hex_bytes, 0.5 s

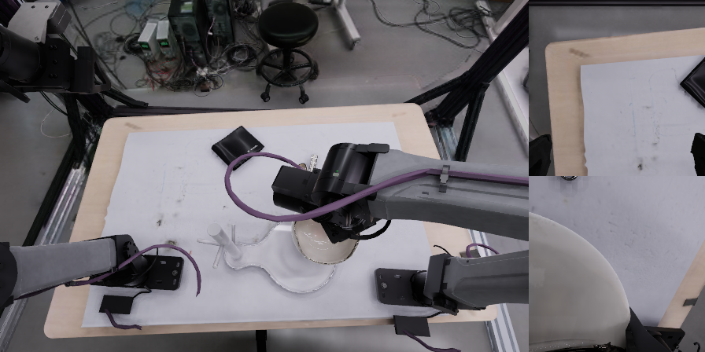R 160 496 142, 35 92 17, 84 -39 38, 7. L -330 313 332, 3 89 46, 100 -1 -5, 90. Camera 616, -3 90 43, 100 3 0

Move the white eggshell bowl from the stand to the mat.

8449CC8C2830783948FFF800800800800800800A42
